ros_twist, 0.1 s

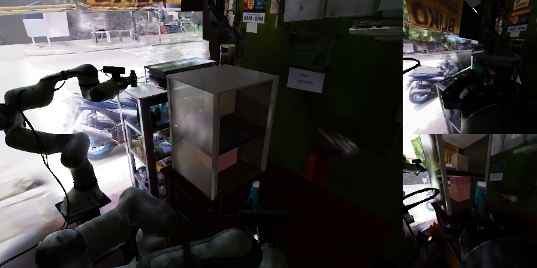R 218 -602 126, 75 66 -2, 66 -75 0, 26. L 430 398 306, 88 47 0, 47 -88 0, 37. Camera -330 -889 677, 64 61 -46, 69 -72 0

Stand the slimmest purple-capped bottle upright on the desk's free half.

right_twist: {linear: {x: 0.092, y: -0.057, z: -0.172}, angular: {x: 0.07, y: -0.02, z: -0.28}}
right_gripper: {position: 0.000}
left_twist: {linear: {x: 0.000, y: 0.000, z: 0.000}, angular: {x: 0.00, y: 0.00, z: 0.00}}
left_gripper: {position: 0.000}
